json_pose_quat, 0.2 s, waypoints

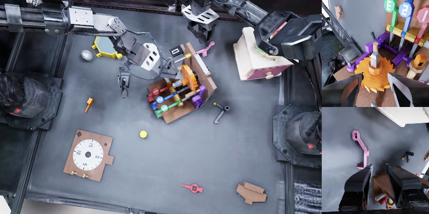R 264 -107 82, -38 -41 -83, -67 -50 55, 24. L 106 -25 159, -22 -76 -62, 61 39 -69, 38. Camera -128 -18 718, 23 4 -97, 13 -99 -1
{"right": {"position": [0.264, -0.107, 0.082], "rotation": [0.276, 0.862, -0.417, -0.085], "gripper": 0.024}, "left": {"position": [0.106, -0.025, 0.159], "rotation": [0.044, 0.340, 0.832, -0.436], "gripper": 0.038}}

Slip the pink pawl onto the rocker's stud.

{"right": {"position": [0.271, -0.101, 0.071], "rotation": [0.277, 0.867, -0.409, -0.067]}, "left": {"position": [0.105, -0.025, 0.159], "gripper": 0.039}}
